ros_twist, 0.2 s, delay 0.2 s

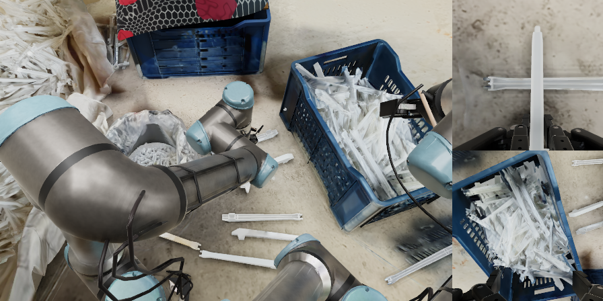R 371 -298 412, 47 -2 -88, -1 100 -2, 88. L 445 45 33, -3 -1 -100, 39 -92 0, 20. Camera -31 46 963, 47 3 -88, 6 -100 0

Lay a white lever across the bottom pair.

right_twist: {linear: {x: 0.000, y: 0.000, z: 0.000}, angular: {x: 0.00, y: 0.00, z: 0.00}}
right_gripper: {position: 0.088}
left_twist: {linear: {x: -0.205, y: -0.083, z: 0.087}, angular: {x: -0.16, y: 0.22, z: 0.98}}
left_gripper: {position: 0.044}
